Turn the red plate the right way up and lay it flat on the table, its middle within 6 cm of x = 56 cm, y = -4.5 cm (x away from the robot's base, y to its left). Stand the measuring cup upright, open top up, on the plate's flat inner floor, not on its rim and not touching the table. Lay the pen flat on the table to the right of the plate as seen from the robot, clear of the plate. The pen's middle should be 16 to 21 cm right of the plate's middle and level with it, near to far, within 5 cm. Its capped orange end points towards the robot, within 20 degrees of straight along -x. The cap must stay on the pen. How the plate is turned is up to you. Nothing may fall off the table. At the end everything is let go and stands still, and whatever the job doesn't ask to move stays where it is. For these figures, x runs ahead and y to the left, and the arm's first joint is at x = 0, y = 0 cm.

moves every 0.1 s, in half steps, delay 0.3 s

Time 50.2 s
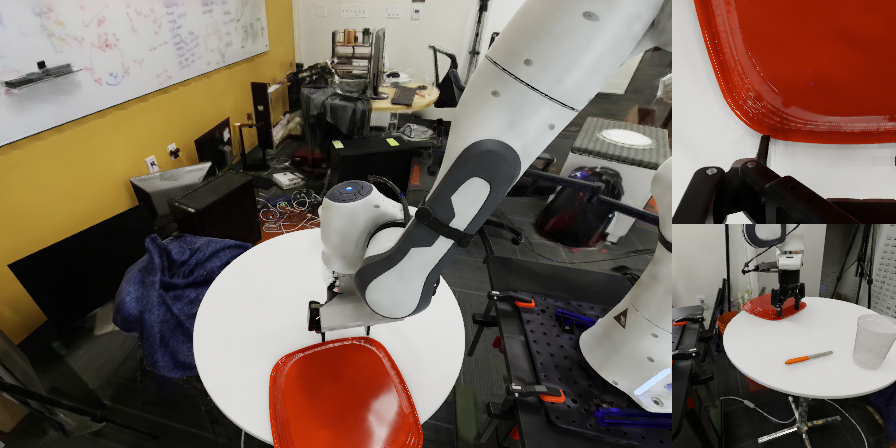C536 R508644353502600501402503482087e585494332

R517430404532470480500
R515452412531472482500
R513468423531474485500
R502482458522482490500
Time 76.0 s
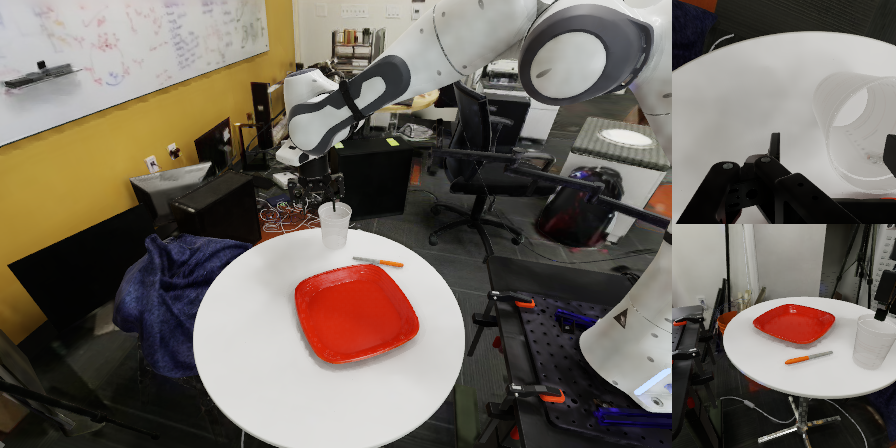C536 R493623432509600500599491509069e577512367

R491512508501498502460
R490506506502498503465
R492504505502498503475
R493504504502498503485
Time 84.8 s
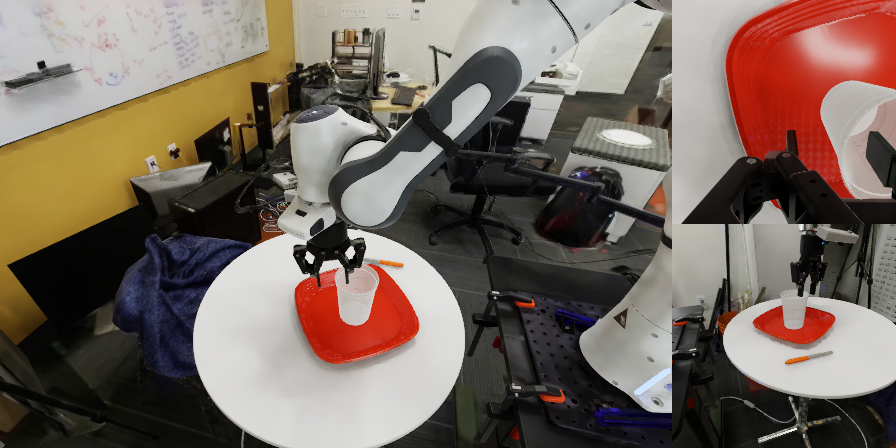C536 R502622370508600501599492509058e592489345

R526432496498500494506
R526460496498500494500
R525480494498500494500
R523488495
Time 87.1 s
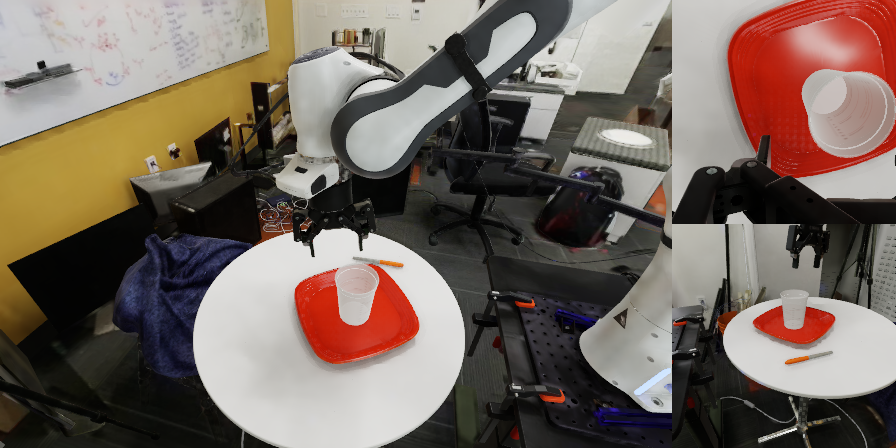C536 R504605369510600501599490509087e601483344

hold
hold
hold
hold
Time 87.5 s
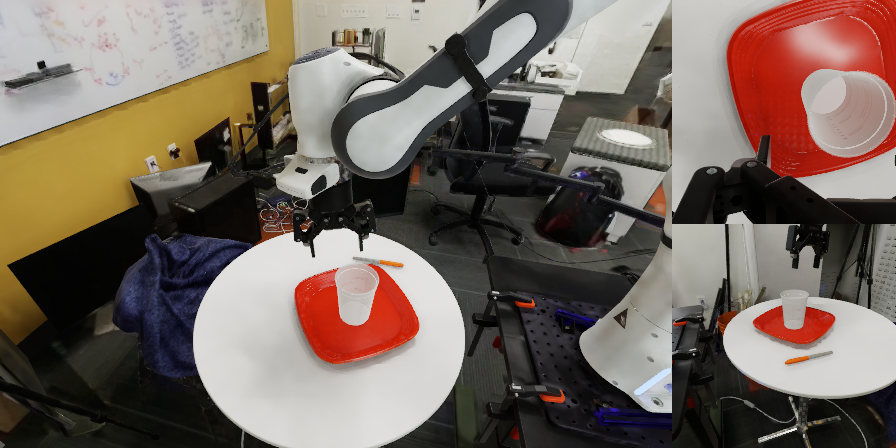C536 R504605369510600501599490509087e601483344

hold
hold
hold
hold
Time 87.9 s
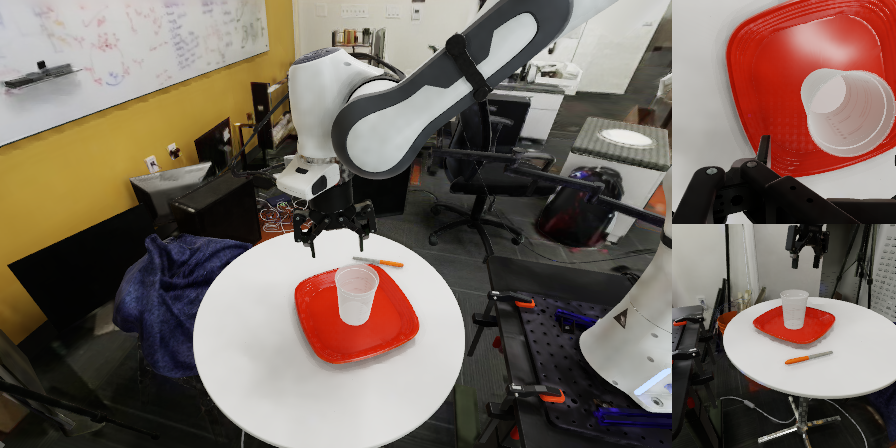C536 R504605369510600501599490509087e601483344

hold
hold
hold
hold
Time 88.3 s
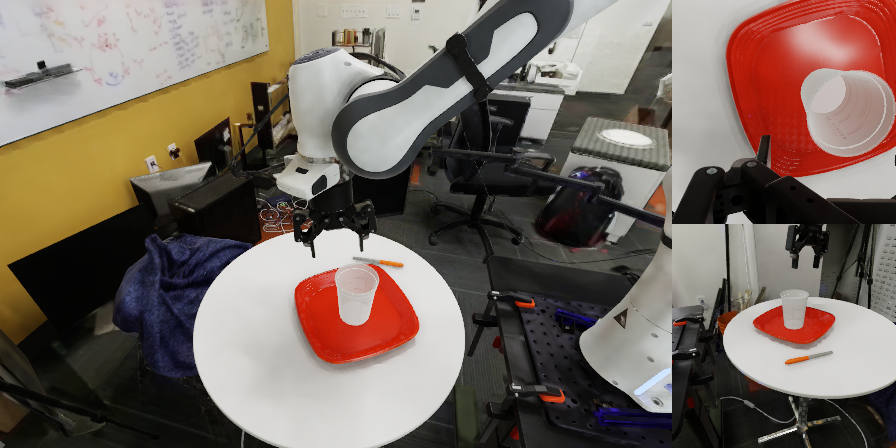C536 R504605369510600501599490509087e601483344

done
